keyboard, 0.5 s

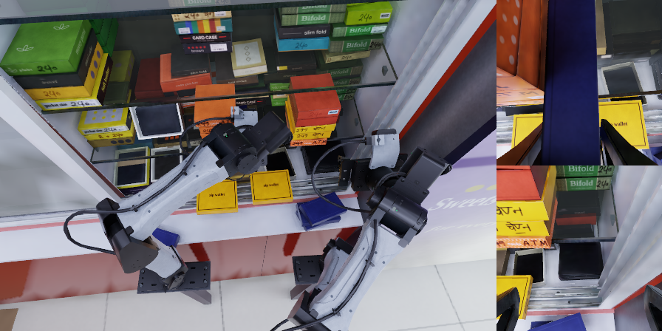R 267 582 354, -6 53 85, 100 -2 9, 98. L -16 614 405, -6 76 64, 100 3 5, 41. Camera 896, -1 87 50, 100 1 0

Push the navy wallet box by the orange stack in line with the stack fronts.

L> d3 f3 s26 i12 e1 j1 x10
